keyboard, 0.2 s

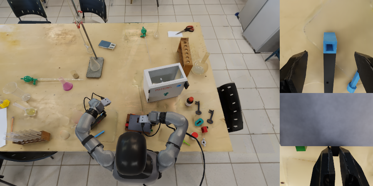R 83 986 253, 5 100 0, 13 -1 99, 10. L -271 956 320, 0 100 0, 73 0 -68, 62. Camera 1024, -1 90 44, 100 1 0

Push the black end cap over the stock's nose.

R> x10 L> x25
